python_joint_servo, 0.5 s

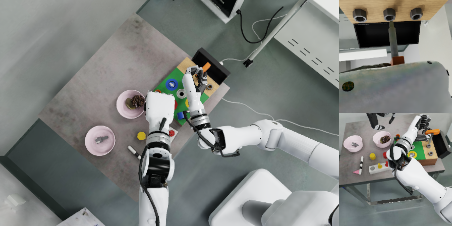R joints -59 9 44 -78 142 -25 84, 570 -141 168, 21 -85 -49, 98 17 12, 16, tips -38 131 188, -45 167 207, -50 121 152, -70 125 143, -91 131 136. L joints -93 32 -55 -81 -17 -13 -54, 547 63 238, 5 -19 -98, 62 -76 18, 24, tips 22 98 202, 22 159 213, 33 118 159, 55 122 155, 77 127 151. Camera 441 145 1001, 12 -11 -99, -69 -73 0
right.servo_j([-1.036, 0.151, 0.769, -1.354, 2.487, -0.438, 1.465])
right.gripper.move(0.016)
right.move_thumb(-0.038, 0.131, 0.188)
right.move_index(-0.045, 0.167, 0.207)
right.move_middle(-0.050, 0.121, 0.152)
right.move_ring(-0.070, 0.125, 0.143)
right.move_little(-0.091, 0.131, 0.136)
left.servo_j([-1.628, 0.555, -0.960, -1.413, -0.301, -0.231, -0.944])
left.gripper.move(0.024)
left.move_thumb(0.022, 0.098, 0.202)
left.move_index(0.022, 0.159, 0.213)
left.move_middle(0.033, 0.118, 0.159)
left.move_ring(0.055, 0.122, 0.155)
left.move_little(0.077, 0.127, 0.151)

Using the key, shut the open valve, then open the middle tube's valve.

right.servo_j([-1.044, 0.159, 0.745, -1.350, 2.466, -0.439, 1.474])
right.gripper.move(0.000)
right.move_thumb(-0.038, 0.130, 0.188)
right.move_index(-0.045, 0.166, 0.207)
left.gripper.move(0.030)
left.move_thumb(0.022, 0.099, 0.201)
